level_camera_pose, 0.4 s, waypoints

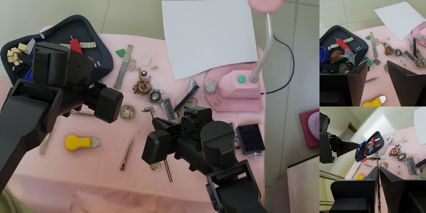R -5 807 220, -67 41 62, 70 63 34, 2. L -140 792 302, 33 79 52, 90 -9 -43, 37. Camera 917, 0 95 30, 100 0 0
R499702305433541562570563534002 L465698325533579552590491457037

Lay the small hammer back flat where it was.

R500697305430520569538591512000 L473693320551555566581444484036
